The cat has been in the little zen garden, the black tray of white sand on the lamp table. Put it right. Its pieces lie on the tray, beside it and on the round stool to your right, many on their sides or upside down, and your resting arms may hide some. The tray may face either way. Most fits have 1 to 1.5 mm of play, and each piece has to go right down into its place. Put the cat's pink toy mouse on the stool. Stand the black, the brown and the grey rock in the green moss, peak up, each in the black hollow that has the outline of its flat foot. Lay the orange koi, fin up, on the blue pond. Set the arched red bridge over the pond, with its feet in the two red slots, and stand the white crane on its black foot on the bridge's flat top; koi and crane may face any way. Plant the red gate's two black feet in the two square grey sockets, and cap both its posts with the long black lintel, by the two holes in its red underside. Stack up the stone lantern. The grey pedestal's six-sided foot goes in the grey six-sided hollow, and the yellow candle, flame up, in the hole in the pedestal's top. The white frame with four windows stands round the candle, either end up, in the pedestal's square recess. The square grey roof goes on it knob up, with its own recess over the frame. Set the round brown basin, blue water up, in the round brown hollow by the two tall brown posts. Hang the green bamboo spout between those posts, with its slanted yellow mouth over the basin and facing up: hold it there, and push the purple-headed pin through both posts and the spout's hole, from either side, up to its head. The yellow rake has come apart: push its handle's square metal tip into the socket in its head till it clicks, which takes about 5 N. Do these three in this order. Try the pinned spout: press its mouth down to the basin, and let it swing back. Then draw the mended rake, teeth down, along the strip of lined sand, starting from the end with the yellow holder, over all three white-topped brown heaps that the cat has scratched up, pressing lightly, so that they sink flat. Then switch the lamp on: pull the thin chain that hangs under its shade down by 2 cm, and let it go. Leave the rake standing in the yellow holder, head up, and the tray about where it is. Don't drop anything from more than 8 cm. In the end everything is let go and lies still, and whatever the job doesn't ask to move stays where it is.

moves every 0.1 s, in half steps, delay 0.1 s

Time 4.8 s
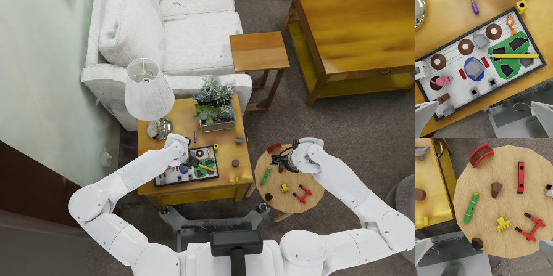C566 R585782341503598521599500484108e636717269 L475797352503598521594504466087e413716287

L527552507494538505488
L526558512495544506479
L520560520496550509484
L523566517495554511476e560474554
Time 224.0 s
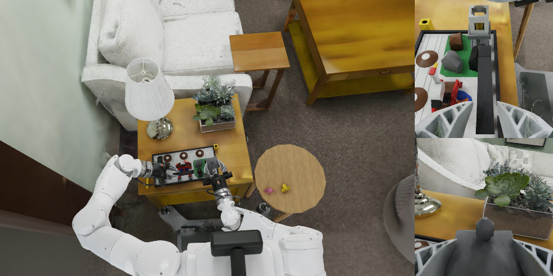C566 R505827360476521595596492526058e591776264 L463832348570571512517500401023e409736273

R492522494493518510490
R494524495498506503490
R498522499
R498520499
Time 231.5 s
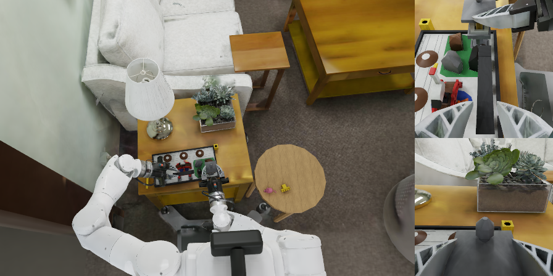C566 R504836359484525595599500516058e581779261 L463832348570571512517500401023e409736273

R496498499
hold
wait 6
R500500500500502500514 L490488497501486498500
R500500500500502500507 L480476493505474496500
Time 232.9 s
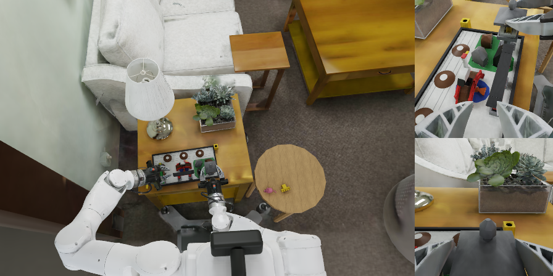C566 R504834356485525596599501516065e582779260 L453827347565566539548505412023e401728257

R536502464497498498500 L408532450504446495500
R561512478492498497500 L412540451503446492500
R602520483488498493494 L419556455503446492500
R625520482483498493494 L422568460505446494500
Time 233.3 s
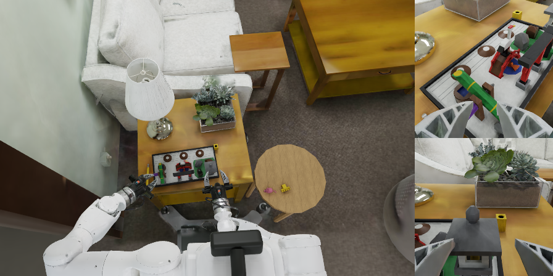C566 R510834350483528595598501517063e591777256 L434831341547559566579506439023e399723247

R641524480475496489490 L445576470503448492500
R643522478471494489493 L463580476503448492500
R644518479469492488490 L486570485506448492500
R646518480469492488493 L497564488504448491500
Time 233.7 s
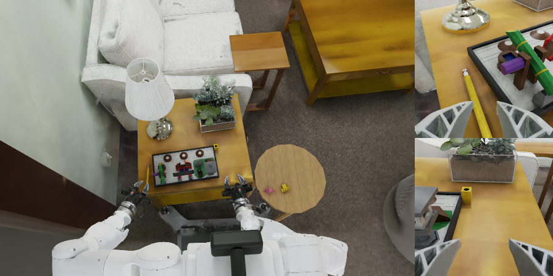C566 R534839345481545587598501521051e612765254 L422844338519553583597505475023e400730248

R646516480469492488490 L506548492504458491500
R646516480469492485494 L509534494505466494500e521554495
R645514482469492485491 L505518496502482497500e513532489
R645512485469492488493 L508510493
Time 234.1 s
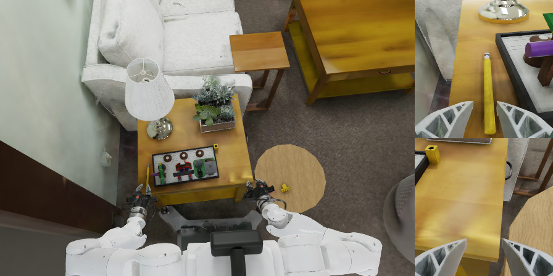C566 R560843340479566572596501527040e629745256 L421852338497549587600500503023e404740249

R645510488472492487500 L501504496
R648510487473492485500
R631510490477494488500
R615506495481496489500
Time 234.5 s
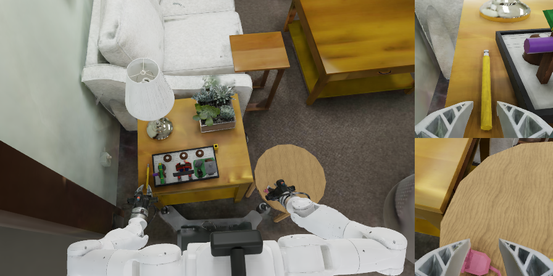C566 R585847335479581555594502534034e636727258 L421852337496550587600500504023e404742248

R584502497488498493500
R562500501494500495500
R534500500
R516498502
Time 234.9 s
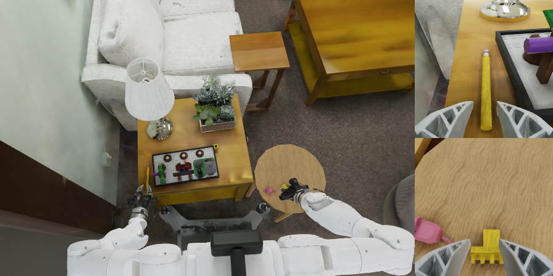C566 R599848334481586548593501536034e637721258 L421852337496550587600500504023e404742248

R504498501
R503498502
R503498502
R503498502
R504498501
R504498501
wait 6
R496518512
R492536521503500502500
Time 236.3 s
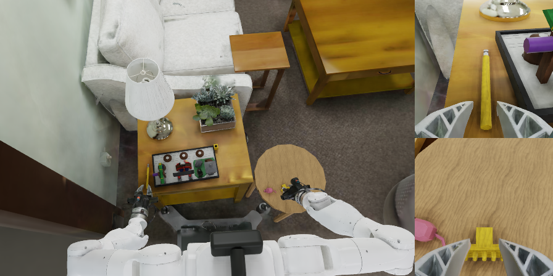C566 R601849334482586548594500535034e637721258 L422852337496550587600500504023e404742248

R485540524
R483538520
R486528512
R488518509
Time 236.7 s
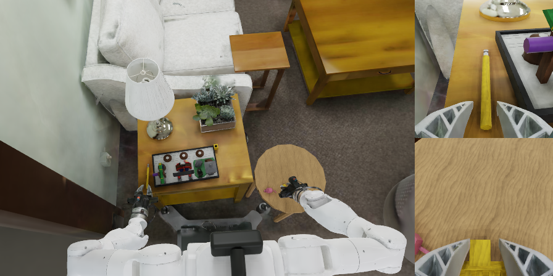C566 R600855339481585549594500535034e636729259 L422852337496550587600500504023e404742248

R493508502
R496504499
R497504498500498500474
R497504498500498500474
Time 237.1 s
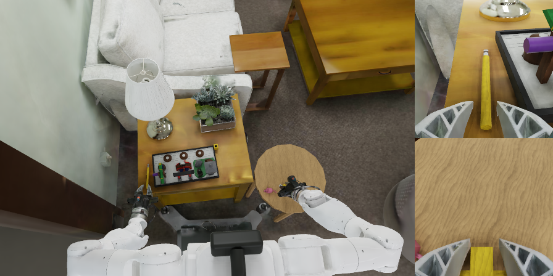C566 R599856340481585549594501535029e635731259 L422852337496550587600500504023e404742248

R497502498500500500486
R497502498500500500491
R497502498500500500491
R498502496500500500491
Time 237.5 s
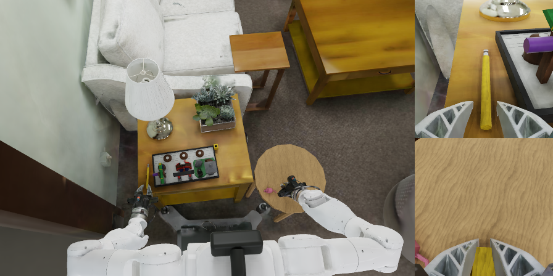C566 R599856340481585549594500535018e635731259 L422852337496550587600500504023e404742248

R498496496
R495488496
R500484497
R501482498
R503466500
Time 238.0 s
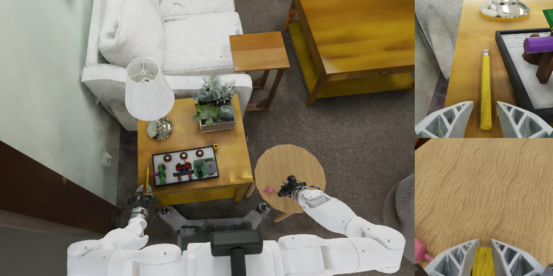C566 R598854339481585549594501535018e636728259 L422852337496550587600500504023e404742248

R501450498
R503442500
R506444499
R506466499
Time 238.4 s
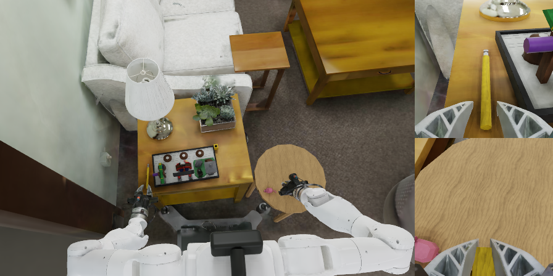C566 R598845339481585549594501535018e637721259 L422852337496550587600500504023e404742248

R506488502
hold
hold
hold
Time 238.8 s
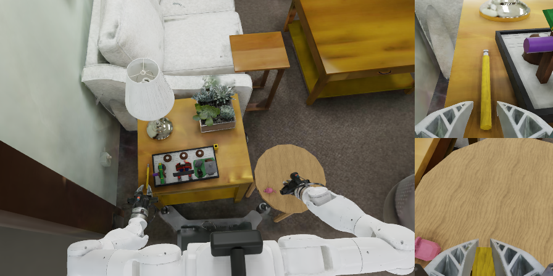C566 R598842339481585549594500535018e638718258 L422852337496550587600500504023e405742248

L500510520497500500500
L502520538496500499500
L500516547
L496514542
L497510528
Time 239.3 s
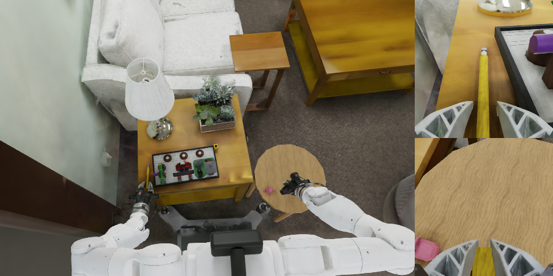C566 R598842339481585549594500535018e638718258 L422856343497552585600499504023e406745251

L497504520
L497502510
L498500506
L499498502500500500477
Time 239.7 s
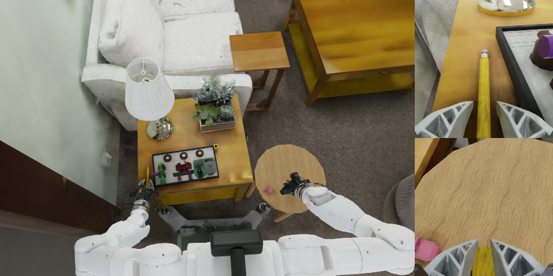C566 R598842339481585549594500535018e638718258 L422858346497552586600500504023e407747252

L499498502500500500477
L499498502500500500490
L499498502500500500491
L499498502500500500491
hold
L497490500
L497484500
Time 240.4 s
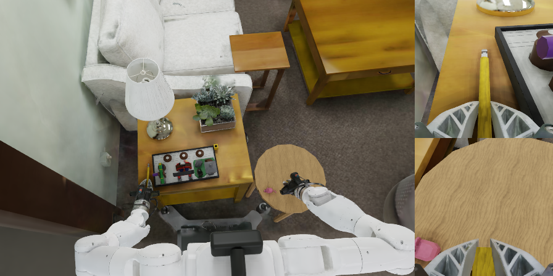C566 R598842339481585549594500535018e638718258 L422858346497552586600499504010e407747252

L496480502
L497480500
L497464500
L496448502
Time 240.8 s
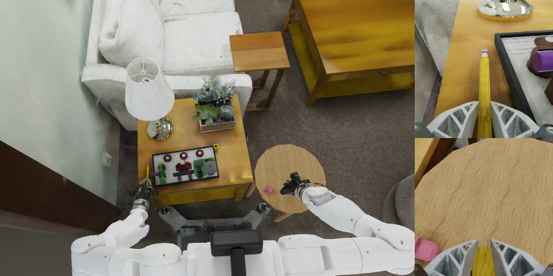C566 R598842339481585549594500535018e638718258 L422855346497552585600499504010e406744251

L496440505
L498440503
L499462502
L498484503
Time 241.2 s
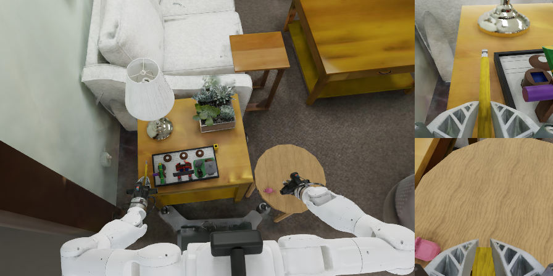C566 R598842339481585549594500535018e638718258 L422844346497552585600499504010e402736249

hold
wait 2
R478488506510490497490 L522486504501510498491
R453478513522480494490 L544476508500522497491
R417464518532468491490 L572460510498538493491
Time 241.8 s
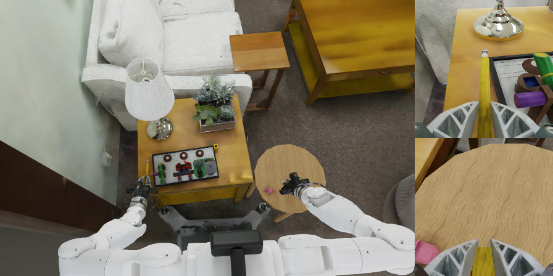C566 R596840341481583553592496540018e638718258 L425841346502552585600499498010e401734248

R399458520535462489490 L588446515498548493491
R384450526539460491490 L593438519496550495491
R384450526539460491490 L597436519494548495491
R381450527542460491490 L599434523494548495491
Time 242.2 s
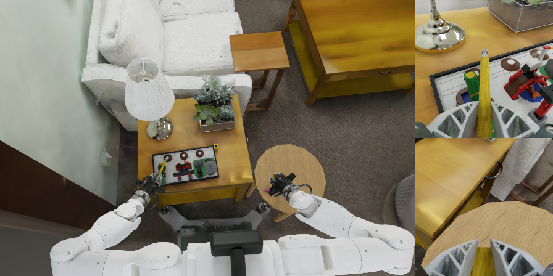C566 R580833346473571565579477557018e637721258 L441834347529555579595494469010e400728248

R382448530542460491490 L601432525494550495491
R380448528539460491490 L599432523491548496491
R382446532542462491490 L603432526490548497491
R385448532542462491490 L604432527487548498491
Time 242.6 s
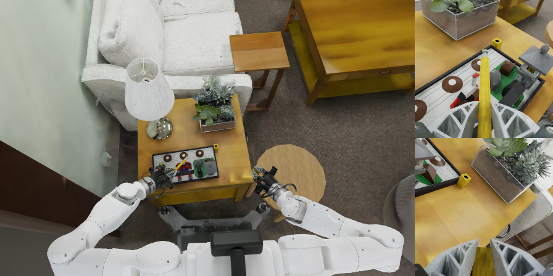C566 R554821352456551574554449567018e635731260 L465821349558560554575486435010e400726252

R388450532540462490490 L605432530484546498491
R402452529540460490490 L604430531481544499491e535544588
R414456526542460491490 L605432530480542500491e549542603
R442470522534468490490 L594438527474538498491
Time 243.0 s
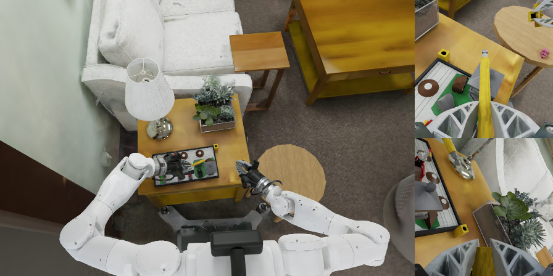C566 R535813356440536572533429562018e631739263 L482812351571566526553475419010e404732264

R455478517528474493490 L581448522470538500491
R477486511515486496490e489516505 L558462523474528501491
R492494507 L545470520480520500491
L519488511487510501491
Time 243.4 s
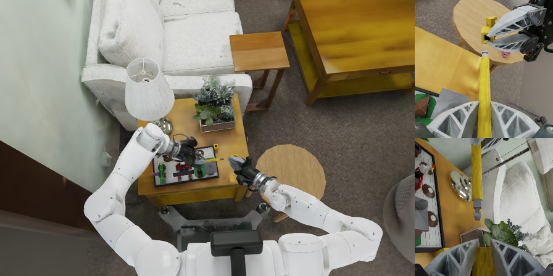C566 R527808360429526566517416551018e628744267 L499801354573567491530456415010e418734287

R498502496 L507496508
hold
hold
hold
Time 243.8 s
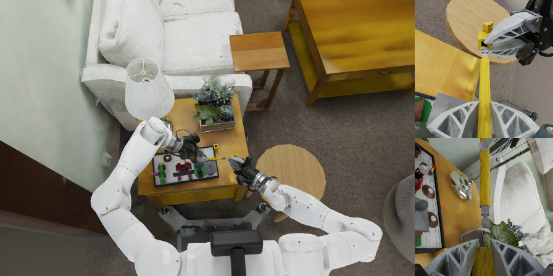C566 R526808360429526566518416552018e628744266 L501800355573567487527453416010e422733293

hold
L505502504499502502491
L508504509499504502491
L514502508
L514502505
L513504502
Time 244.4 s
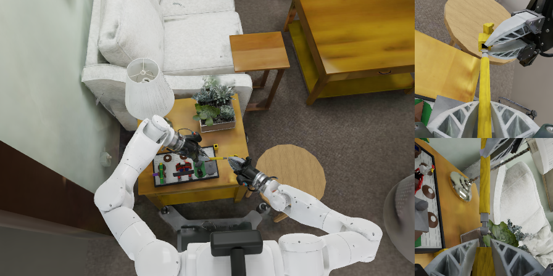C566 R526808360429526566518416552018e628744266 L502801356572567485526453416010e424733295

L513504502
L507504500
hold
hold
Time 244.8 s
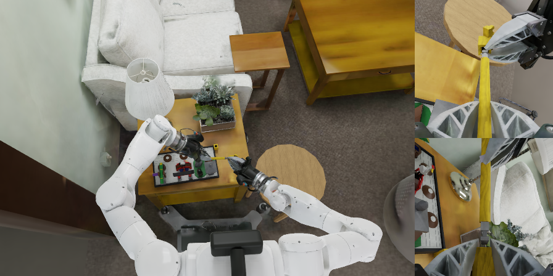C566 R526808360429526566518416552018e628744266 L504801356572568485526453416010e425734295

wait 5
L503500502
L506500502
L509500502
L509500502
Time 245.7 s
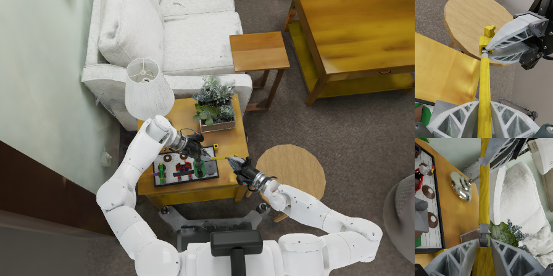C566 R526808360429526566518416552018e628744266 L505802356572568485526453416010e426734295

L509500502
L509500502
L510502500
L512502501
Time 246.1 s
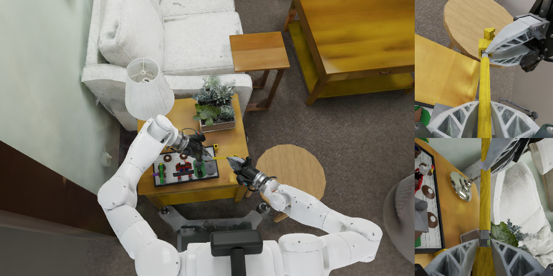C566 R526808360429526566518416552018e628744266 L506802357572568485526453416011e426734296

L513502502
L513502502
L513502502
L513502502e507492508
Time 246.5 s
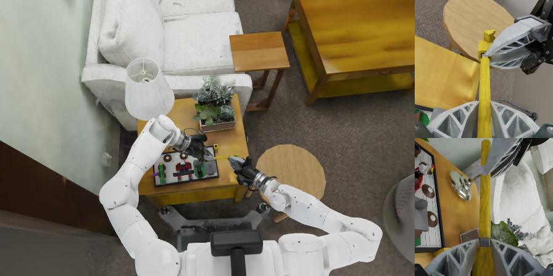C566 R527808360429526566518416552018e628744266 L508802357572568485526453416011e427735297

L509502502e504492505
hold
hold
hold
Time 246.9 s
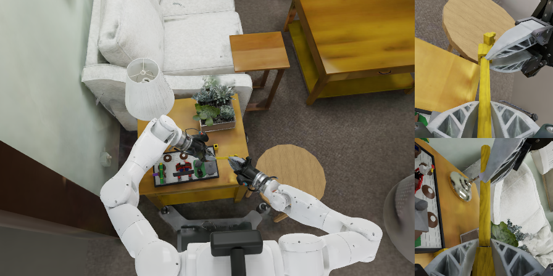C566 R526808360429526566518416552018e628744266 L509803357572567485526453416011e428734297

R498502499500500500514
R498502499500500500512
R500500500500500500508
hold
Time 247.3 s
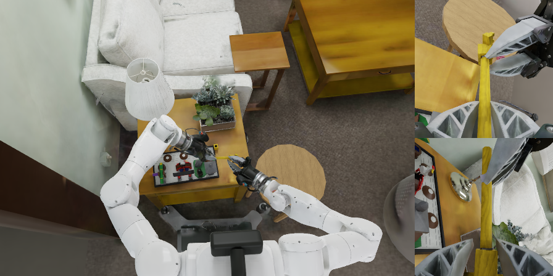C566 R526808360429526566518416552029e628744266 L510803357572567485526453416011e428734298

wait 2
R508500496
R513498492
R517498487
R517498487
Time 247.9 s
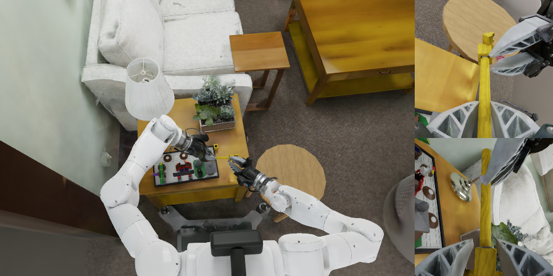C566 R527807358429525566518416552029e629743266 L510803357572567485526453416011e428734298

R531492475
R546488462
R536496472 L496504505511508505490
R518506489 L493508510523516509490
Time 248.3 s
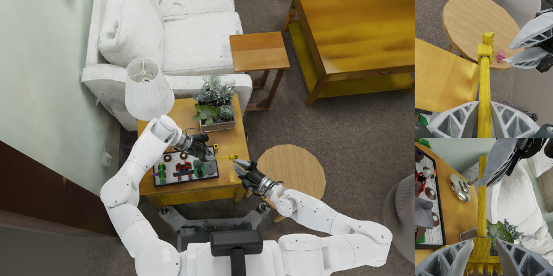C566 R531805354429524566518416551029e632738263 L510803357572567485526453416011e428734298

R506502499 L491508513535526513490
L487512515540532517490
L481514519543532516490
L481516523543532516490
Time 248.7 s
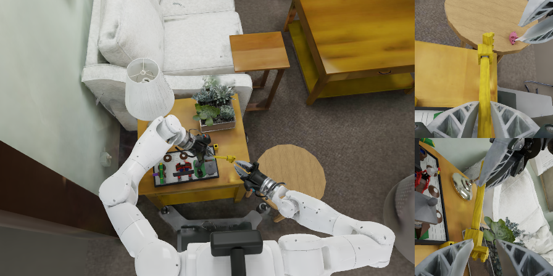C566 R533805353429525566517416552029e633736263 L507806361562578491512480403011e427731298

L474520525543532516490
L475522527543532516490
L473524527543530516490
L473524527543532516490
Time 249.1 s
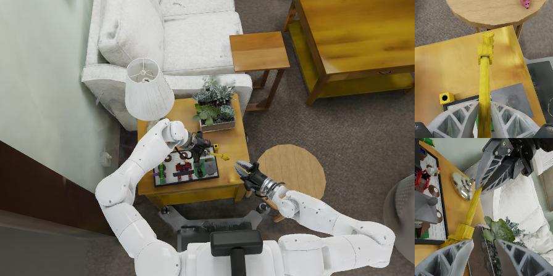C566 R534805353429526566517416552029e633736262 L502811367551586505489512401011e425729297

L473526527541532518490
L473526527541530518490
L477524525543532516490
L476524522543532516490
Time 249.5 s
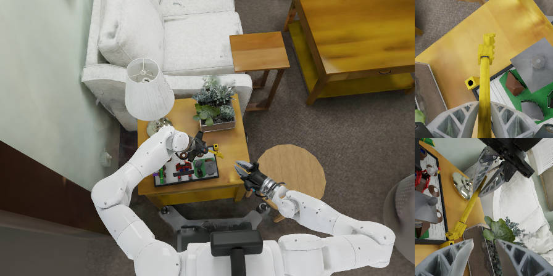C566 R534805353429526566518416552029e633736262 L498815373543588520467536413011e423728295

L478522516540532517490
L479524512540530517490
L482522511540530517490e480514473
L482522507540532517490e482518474
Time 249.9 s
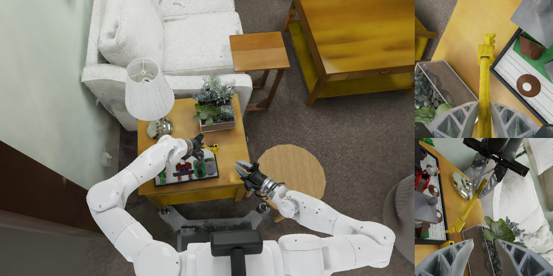C566 R534805353429526566518416552029e633736262 L493818380539583539443555439011e419728292

L487520508540532517490
L485520504540530517490
L489518502532524514490
L487518501525520511490
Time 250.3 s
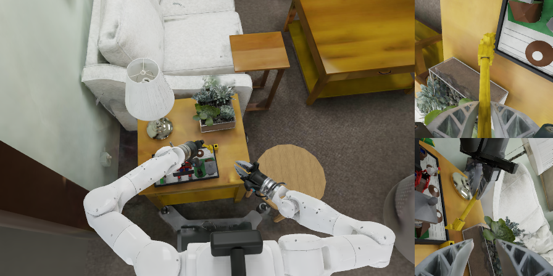C566 R534805353429526566518416552029e633736262 L491821383541572556424560477011e416730287

L492526501514510505490
L488538499
L496538495
L501530496
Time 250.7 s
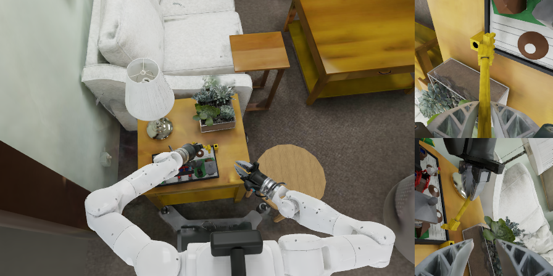C566 R534805353429526566518416552029e633736262 L489825384542569559420559488011e416732286

L500518497
L498508499
hold
hold
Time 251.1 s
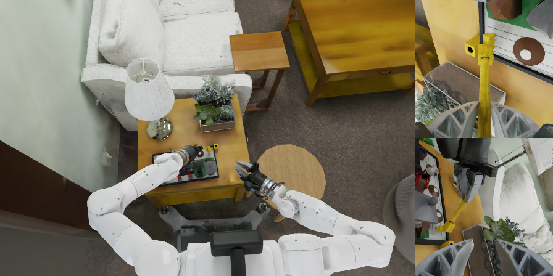C566 R534805353429526566518416552029e633736262 L489829383542569559420559487011e417734287

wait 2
L501506498
L501512498
L500516497
L500516497
L500514497
